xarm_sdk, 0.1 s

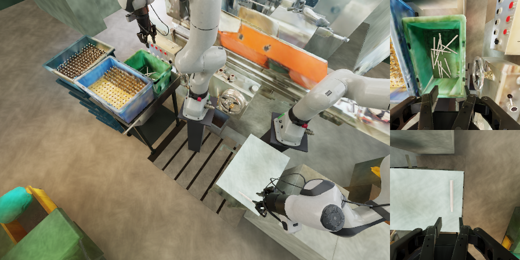R -513 -137 76, 9 25 -96, -94 33 0, 40. L 218 698 206, -9 -14 -99, 94 -34 -4, 57. Camera -628 170 897, 42 10 -90, 28 -96 3
right.set_servo_cartesian([-513.2, -136.8, 76.1, -179.7, 15.2, -109.3])
right.set_gripper_position(383)
left.set_servo_cartesian([217.8, 698.5, 206.3, -177.7, 9.3, 70.7])
left.set_gripper_position(552)

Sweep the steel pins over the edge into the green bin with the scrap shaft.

right.set_servo_cartesian([-513.2, -136.8, 76.1, -179.8, 15.2, -109.4])
right.set_gripper_position(387)
left.set_servo_cartesian([210.1, 688.4, 220.4, -178.0, 5.0, 70.1])
left.set_gripper_position(551)
